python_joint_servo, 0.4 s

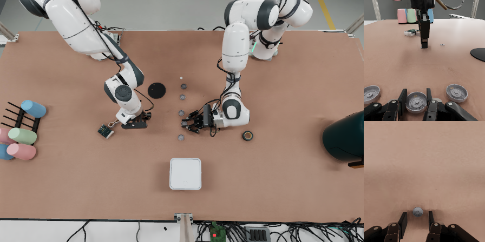R joints 18 30 12 -121 -11 149 36, 482 -224 18, -2 -1 -100, 6 -100 1, 38. L joints -62 58 33 -106 -127 101 146, 498 21 14, -2 -94 -34, -100 2 0, 35. Camera 855 22 1061, -33 -1 -94, -1 100 -1
right.servo_j([0.320, 0.520, 0.215, -2.106, -0.184, 2.597, 0.625])
right.gripper.move(0.038)
left.servo_j([-1.078, 1.007, 0.583, -1.853, -2.210, 1.757, 2.542])
left.gripper.move(0.035)

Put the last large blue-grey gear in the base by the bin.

right.servo_j([0.323, 0.533, 0.205, -2.114, -0.190, 2.637, 0.637])
left.gripper.move(0.000)
